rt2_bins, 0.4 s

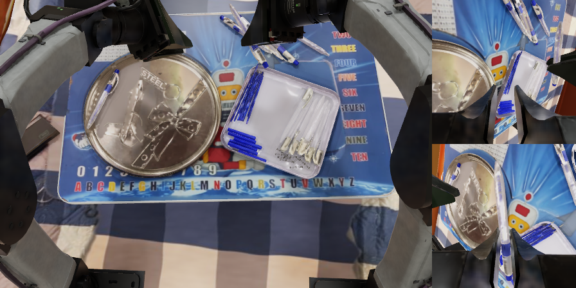R 448 -30 118, 27 70 -66, 36 -71 -60, 12. L 434 96 118, 48 -57 -66, 7 -73 68, 22. Camera 53 8 733, 30 3 -95, 4 -100 -2

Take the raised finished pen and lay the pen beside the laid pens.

0 146 88 123 93 107 165 234 122 161 116 173 119 110 192
